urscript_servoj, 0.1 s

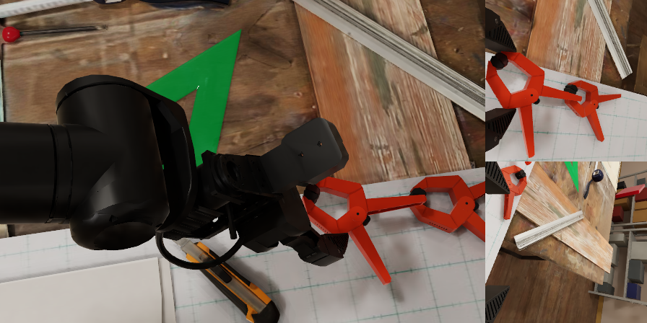R joints 42 -6 -62 -140 -15 39 69, 271 -440 192, 76 33 -55, 38 -92 -2, 108. L joints 85 150 58 -115 86 27 11, 327 -83 74, 11 -54 -83, -98 -18 -1, 74. Camera 141 50 814, 34 -6 -94, -17 -99 0
servoj([0.7268, -0.1130, -1.0787, -2.4419, -0.2612, 0.6815, 1.2060]) # right
rq_move(0) # right
servoj([1.4837, 2.6267, 1.0077, -2.0150, 1.4949, 0.4628, 0.1869]) # left
rq_move(81) # left

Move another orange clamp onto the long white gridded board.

servoj([1.4404, 2.5955, 0.9581, -2.0705, 1.4643, 0.4513, 0.1385]) # left
rq_move(122) # left
